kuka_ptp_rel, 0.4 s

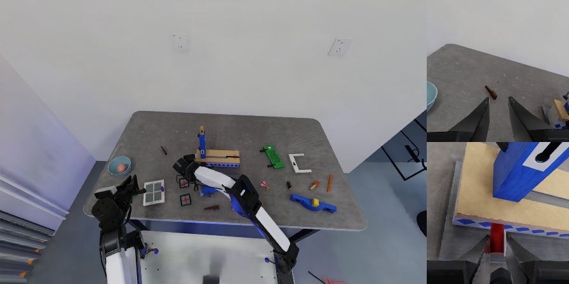R joints 57 142 119 -47 46 38, 408 72 53, 70 -23 -67, 2 -94 34, 13. L joints 25 9 21 -21 22 -13, 221 334 238, 98 6 -18, 11 -95 28, 19. Camera -105 -5 890, 64 3 -77, 5 -100 1

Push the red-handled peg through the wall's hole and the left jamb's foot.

R: PTP_REL {A1 -0.09, A2 0.42, A3 0.84, A4 -1.08, A5 -0.31, A6 0.34}
R: GRIP(25.3)
L: GRIP(19.3)
